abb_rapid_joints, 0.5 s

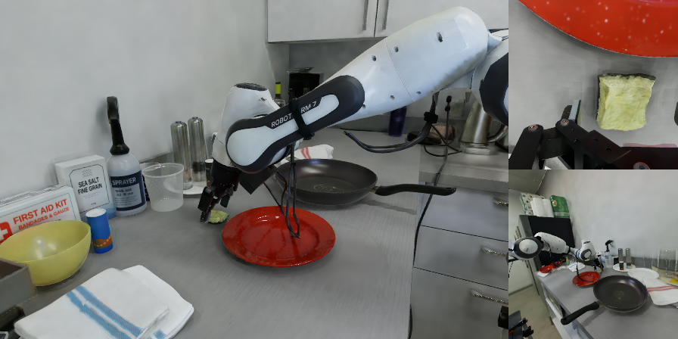R joints 10 62 -12 -59 14 140 -6, 863 35 24, 34 1 -94, -6 100 0, 84. Camera 422 594 387, 47 -82 -33, -87 -49 -2
MoveAbsJ [9.6,62.2,-12.2,-58.8,13.7,140.2,-6.1], vmax, fine, tool0;
g_MoveTo 84.3;

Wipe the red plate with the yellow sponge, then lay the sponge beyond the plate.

MoveAbsJ [10.2,57.4,-12.4,-63.9,13.5,140.4,-6.3], vmax, fine, tool0;
g_MoveTo 84.8;
